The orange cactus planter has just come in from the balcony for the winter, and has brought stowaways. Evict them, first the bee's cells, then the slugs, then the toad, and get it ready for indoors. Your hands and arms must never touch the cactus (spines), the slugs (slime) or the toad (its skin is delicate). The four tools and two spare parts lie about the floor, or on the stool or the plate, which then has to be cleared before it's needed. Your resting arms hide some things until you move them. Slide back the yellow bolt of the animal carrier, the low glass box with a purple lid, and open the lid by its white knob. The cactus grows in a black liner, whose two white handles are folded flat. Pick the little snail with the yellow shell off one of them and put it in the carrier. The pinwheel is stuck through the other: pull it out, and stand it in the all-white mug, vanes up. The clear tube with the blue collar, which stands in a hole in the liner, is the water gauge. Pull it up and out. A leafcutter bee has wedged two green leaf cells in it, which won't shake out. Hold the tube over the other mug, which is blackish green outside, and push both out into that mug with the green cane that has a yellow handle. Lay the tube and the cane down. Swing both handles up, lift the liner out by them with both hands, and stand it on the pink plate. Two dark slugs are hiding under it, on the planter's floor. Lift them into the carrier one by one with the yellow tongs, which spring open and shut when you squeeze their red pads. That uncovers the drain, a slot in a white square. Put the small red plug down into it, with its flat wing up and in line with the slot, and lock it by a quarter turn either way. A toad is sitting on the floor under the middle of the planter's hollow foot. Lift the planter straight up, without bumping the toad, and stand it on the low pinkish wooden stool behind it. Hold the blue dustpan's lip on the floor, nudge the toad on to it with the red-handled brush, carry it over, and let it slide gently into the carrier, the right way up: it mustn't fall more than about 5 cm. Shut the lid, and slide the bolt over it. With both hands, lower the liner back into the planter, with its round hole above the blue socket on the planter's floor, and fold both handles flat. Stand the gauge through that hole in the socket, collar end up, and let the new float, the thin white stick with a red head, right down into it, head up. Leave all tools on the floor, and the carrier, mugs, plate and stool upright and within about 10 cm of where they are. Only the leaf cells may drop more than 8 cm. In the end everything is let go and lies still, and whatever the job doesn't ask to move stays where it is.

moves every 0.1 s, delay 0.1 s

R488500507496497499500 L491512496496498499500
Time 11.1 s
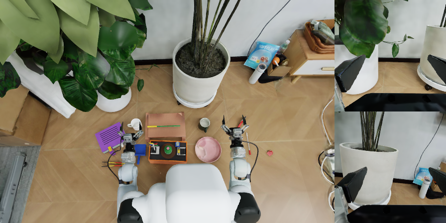C566 R590744357499496600599487500100e583771194 L443761352499500600600498501100e448771187

R477501514493494497500 L483524491492496498500
R469495518493491496500e545503524 L478530488490495498500e482486488
R478495513496494497500e543498518 L484520491493497499500e476486491
R477497510495494497500 L487521491492498499500
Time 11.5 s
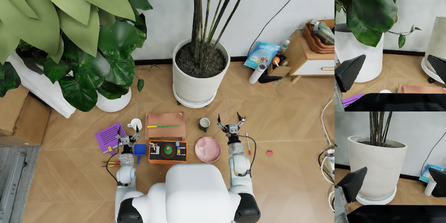C566 R581744363491506599598483510100e592773200 L437770348494511599600496507100e445768184

R471503510492492497500 L482526490490496498500
R467498511493491496500 L478529488490495498500e489491494
R477497508496494498500 L484519492493497499500e486491495
R476500503496494498500e519499518 L485522491492497499500
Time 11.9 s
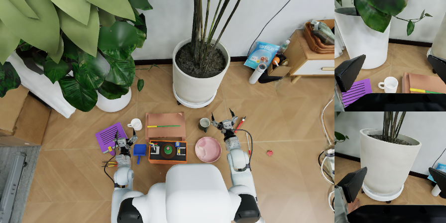C566 R571746366483516597596481520100e602773209 L430779344489524597599494512100e441766182

R471506499493493497500e523496519 L481526490491496498500
R467506498492492496500 L478530488490495498500
R476502498495494498500 L483521491493496499500
R476504495495494498500 L484521491493496499500e489494499
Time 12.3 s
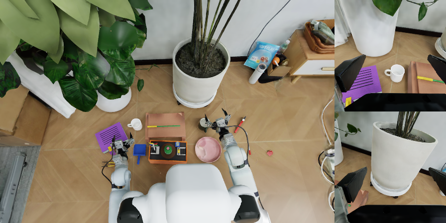C566 R560749366475527593593480531100e612770217 L424789340485535593598494518100e439764182

R473509491493493497500e558469525 L481526489491496498500e486494500
R468509489492491496500e585446539 L478531488489496498500
R478508492494493494500 L483521492493497499500
R478508491495493495500 L483520493493497499500
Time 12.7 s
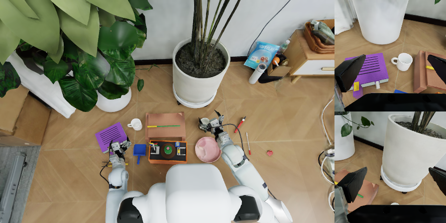C566 R550753363468537587589480541100e629759228 L417799336481546587597493525100e435763182

R474511489493492497500 L481525490491496498500e484496504
R471512487492491496500e536457545 L476528489490495499500e480494505
R480507492495494496500e524468535 L484520492493497500500
R481508491496494496500 L484521492493497499500
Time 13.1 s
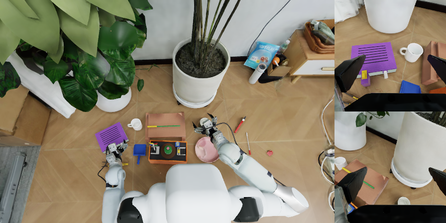C566 R540758358462547580584481552100e641746242 L410808332478557579595494530100e430762184

R477513487493493497500 L481525491491496498500e481494507
R475515485492492496500e514468540 L476529489490495498500e474492509
R483509491495494496500e510474531 L484521492493497499500
R485511489495494496500 L485522491492497499500
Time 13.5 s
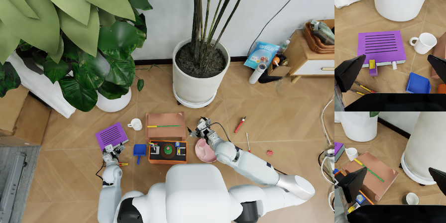C566 R531764353456556571577483561100e645737254 L403818328476566571593495536100e424760186

R484517485493493496500 L482525491491496498500e478492511
R482520483492492496500 L478528490490495498500e471489513
R489514490495495497500 L484521492493498500500
R490514489495495497500 L485522491493498499500
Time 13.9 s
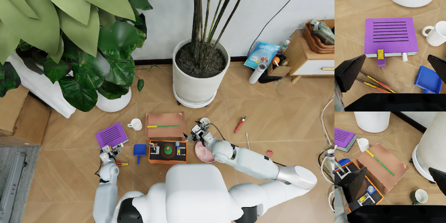C566 R524770346453564560571487570100e646730263 L396827324474575561591497542100e417758190

R488520484493493496500e500481523 L482526490491496498500e480493514
R486522482492492496500 L477529489489495498500e474491518
R491515489495495497500 L483520493492497499500
R490517487494494497500e496486521 L492509496497499500500
